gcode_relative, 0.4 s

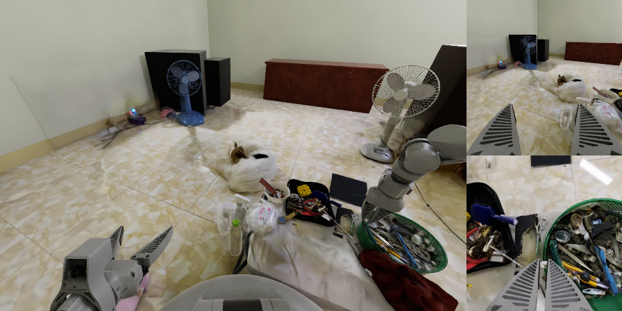R 516 -512 97, 14 -3 -99, -53 -85 -5, 13. L 337 246 281, 94 -3 -34, -2 -100 2, 119. Base. Camera 35 25 711, 84 -1 -55, -1 -100 0

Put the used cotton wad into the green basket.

T1 G91 G1 X-61.6 Y-147.7 Z2.4 A-0.2 B-2.9 C-19.4 S10.4
M100 (base) 0.0 0.0 -0.3
